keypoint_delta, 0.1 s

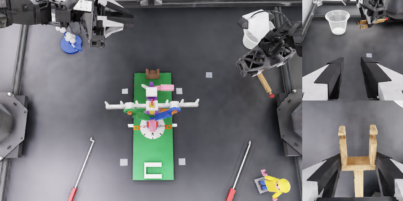R 310 749 318, 4 100 1, 93 -4 36, 37. L -64 589 385, 98 21 1, 2 -1 -100, 21. Camera 800, -1 96 29, 100 1 0

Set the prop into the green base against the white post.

R496494502529498518460502492 L500500500500499495500499504
